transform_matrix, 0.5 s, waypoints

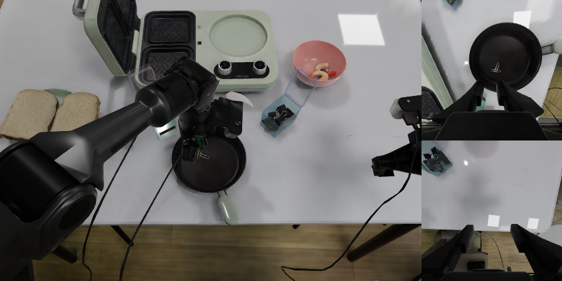R 251 -337 141, 22 -6 -97, 8 -99 8, 70. L 350 41 72, 11 2 -99, -99 13 -11, 23. Camera 17 10 680, 47 0 -88, -1 -100 0
right matrix: 0.972 0.080 0.219 0.251 0.096 -0.993 -0.062 -0.337 0.213 0.081 -0.974 0.141; gripper: 0.070
left matrix: -0.122 -0.986 0.114 0.350 -0.992 0.125 0.022 0.041 -0.036 -0.110 -0.993 0.072; gripper: 0.023

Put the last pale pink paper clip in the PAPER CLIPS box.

right matrix: 0.972 0.076 0.222 0.252 0.091 -0.994 -0.061 -0.338 0.216 0.079 -0.973 0.140
left matrix: -0.215 -0.976 0.034 0.334 -0.977 0.214 -0.015 0.023 0.007 -0.036 -0.999 0.060; gripper: 0.024
